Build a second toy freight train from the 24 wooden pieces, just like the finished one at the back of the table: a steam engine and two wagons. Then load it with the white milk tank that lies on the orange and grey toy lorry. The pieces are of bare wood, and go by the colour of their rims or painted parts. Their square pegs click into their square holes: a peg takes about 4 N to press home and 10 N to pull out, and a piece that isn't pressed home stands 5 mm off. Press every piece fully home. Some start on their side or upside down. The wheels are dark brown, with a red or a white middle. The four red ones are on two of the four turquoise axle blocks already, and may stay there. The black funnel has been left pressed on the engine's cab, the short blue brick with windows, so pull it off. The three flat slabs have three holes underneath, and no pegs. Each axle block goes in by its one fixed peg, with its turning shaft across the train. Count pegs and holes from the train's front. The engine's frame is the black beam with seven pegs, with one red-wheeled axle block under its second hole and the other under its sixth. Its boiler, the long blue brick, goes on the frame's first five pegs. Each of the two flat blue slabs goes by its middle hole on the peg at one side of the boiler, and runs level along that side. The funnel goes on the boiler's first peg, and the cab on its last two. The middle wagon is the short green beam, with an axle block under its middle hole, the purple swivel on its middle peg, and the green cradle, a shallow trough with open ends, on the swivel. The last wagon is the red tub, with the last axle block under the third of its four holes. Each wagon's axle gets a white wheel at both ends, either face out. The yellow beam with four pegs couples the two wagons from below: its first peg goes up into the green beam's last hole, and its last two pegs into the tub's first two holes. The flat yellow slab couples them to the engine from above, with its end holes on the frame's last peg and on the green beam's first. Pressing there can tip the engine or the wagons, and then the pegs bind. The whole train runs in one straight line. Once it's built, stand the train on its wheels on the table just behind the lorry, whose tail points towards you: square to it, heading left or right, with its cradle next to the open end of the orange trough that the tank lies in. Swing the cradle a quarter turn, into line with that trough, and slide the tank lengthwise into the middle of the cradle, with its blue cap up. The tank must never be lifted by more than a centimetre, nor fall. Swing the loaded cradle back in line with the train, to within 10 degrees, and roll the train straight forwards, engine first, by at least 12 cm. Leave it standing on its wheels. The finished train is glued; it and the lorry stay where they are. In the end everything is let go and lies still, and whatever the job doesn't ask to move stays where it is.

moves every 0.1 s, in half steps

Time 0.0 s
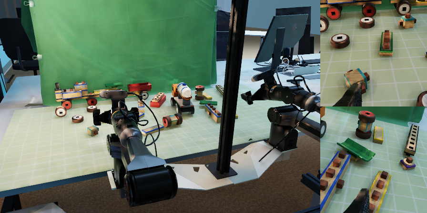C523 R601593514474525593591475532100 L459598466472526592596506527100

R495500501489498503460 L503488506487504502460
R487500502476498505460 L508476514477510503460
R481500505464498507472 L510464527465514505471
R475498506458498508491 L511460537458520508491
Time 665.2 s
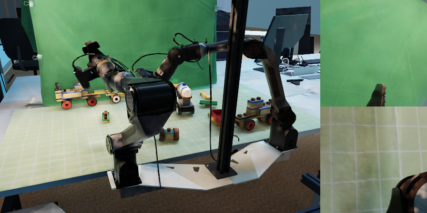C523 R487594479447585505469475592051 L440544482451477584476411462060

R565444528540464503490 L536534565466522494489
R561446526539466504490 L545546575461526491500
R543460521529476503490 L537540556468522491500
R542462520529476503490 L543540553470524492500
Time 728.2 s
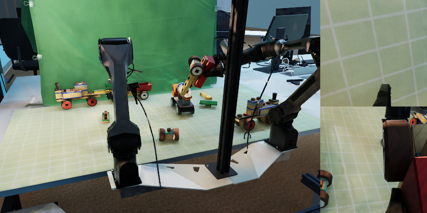C523 R545566503407535510498467594052 L467609518529592526594467510057

R510526511501506491490 L453504537503492515500
R509526512501506491490 L446506540503492515500
R509526512501506491490 L435510548504492521500
R508526509501506491490 L455502538504494516500
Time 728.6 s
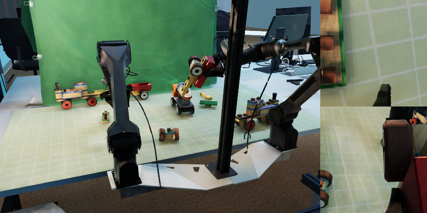C523 R545566503407535510498467594052 L457613523518595525597478513057

R508526509501506491490 L453502537504494516500
R510526511501506491490 L447500539504492516500
R509526512501506491490 L443502543506492517500
R509526512501506491490 L450500538505492515500
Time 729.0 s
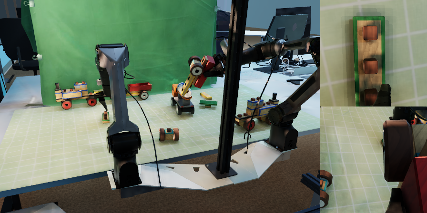C523 R545566503407535510498467594052 L447616527508597524598488514057

R510526511501506491490 L460498532506494513500
R508526509501506491490 L469494529506494510500
R508526509501506491490 L476490525507494508500
R510526511501506491490 L481488524506494506500
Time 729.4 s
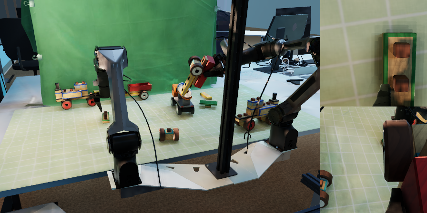C523 R545566503407535510498467594052 L441618529502597523599495516057

R509526512501506491490 L487486522507494504500
R509526512501506491490 L490486522507496504500
R508526509501506491490 L491486520507496504500
R508526509501506491490 L491486523507496504500
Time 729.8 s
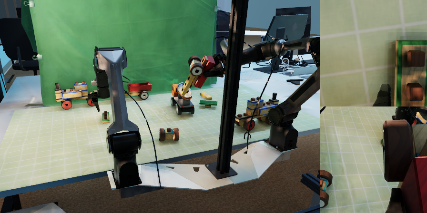C523 R545566503407535510498467594052 L438620531498597523599499516057

R510526511501506491490 L492486521507496504500
R509526512501506491490 L498484520508496502500
R509526512501506491490 L503482515507496500500
R508526509501506491490 L505482515508496498500
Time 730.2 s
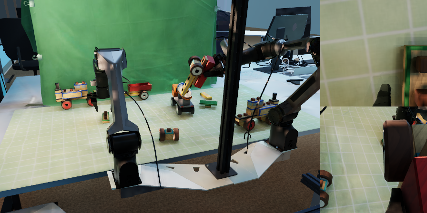C523 R545566503407535510498467594052 L436620531496597523599501516057

R508526509501506491490 L507482516508496498500
R510526511501506491490 L508482514508496498500
R509526512501506491490 L510482515506496497500
R509526512501506491490 L510482515506496497500
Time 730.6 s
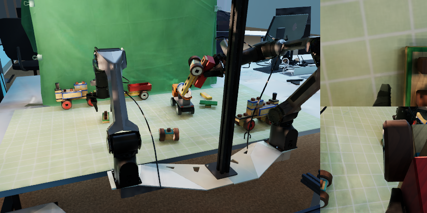C523 R545566503407535510498467594052 L436620532495597523599501517057

R508526509501506491490 L511482513506496497500
R508526509501506491490 L512482512506496497500
R510526511501506491490 L510482511506496497500
R509526512501506491490 L510482511506496497500
R509526512501506491490 L512482512506496497500
R508526509501506491490 L512482512506496497500
R508526509501506491490 L508486509504498498500
R510526511501506491490 L502496504503500499500
R509526512501506491490 L500500500500500500500
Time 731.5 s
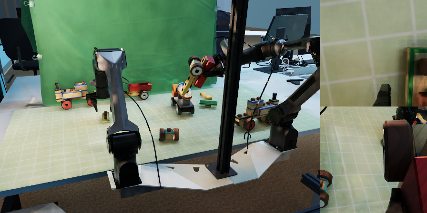C523 R545566503407535510498467594052 L435621532495597523599501517057

R509526512501506491490 L502496501
R508526509501506491490 L507494504
R508526509501506491490 L510490506
R510526511501506491490 L510488506
R509526512501506491490 L510488506
R509526512501506491490 L512488507
R508526509501506491490 L512488507
R508526509501506491490 L512488507
R509526512501506491490 L512488507
R509526512501506491490 L512488507
R509526512501506491490 L510488506
R510526511501506491490 L507490504
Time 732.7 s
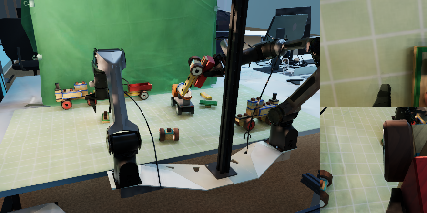C523 R545566503407535510498467594052 L434621531494597522599502517057

R508526509501506491490 L507490504
R508524509500506493490 L505490503
R508522509500506493490 L507492504
R507522508500506493490 L505492503
R507522508500504493490 L505492503
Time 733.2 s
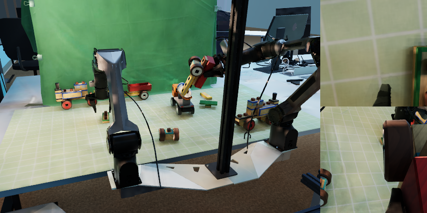C523 R545567503407536511498466594052 L434621531494597522599502517057

R507522508500504493490 L507492504
R508522507500504493490 L505492503
R508522507500504493490 L505492503
R508522507500504493490 L505492503
R506522506500504493490 L505492503
R506522506500504493490 L505492503
R508522507500504493490 L505494503
R507522508500504493490 L503496502
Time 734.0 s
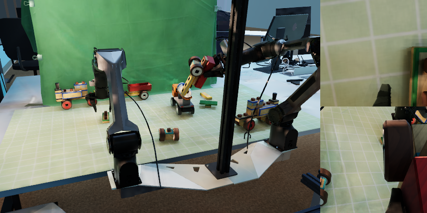C523 R545567504407536511498466594052 L434620531495597523598501517057

R508520507501504494490 L503498502
R508520507501504494490
R508522507500504493490 L509488508503500499500
R506522506499504495490 L516478512506498497500
R506520506499504495490 L513480510505498499500
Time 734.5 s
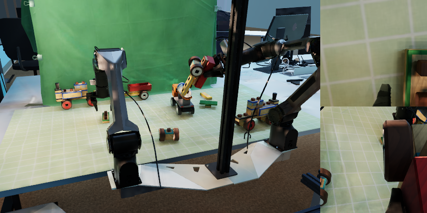C523 R545567504407536511498466594052 L436619533495597525598500517057

R506522506501504494490 L508488507
R508522507500504493490 L502496504
R508522507500504493490
R508522507499504495490
R506520506501504494490
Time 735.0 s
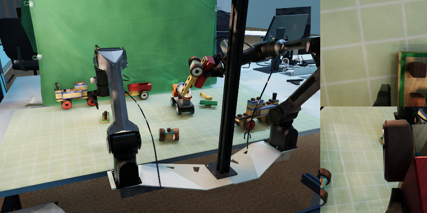C523 R545567504407536511498466594052 L436618533495596526598500518057

R506520506500504493490
R508522507499504495490
R507522508499504495490
R508520507501504494490
R506520506500504493490
R506520506499504495490
R508520507499504495490
R508522507501504494490 L498518503
R506520506501504494490 L498532508
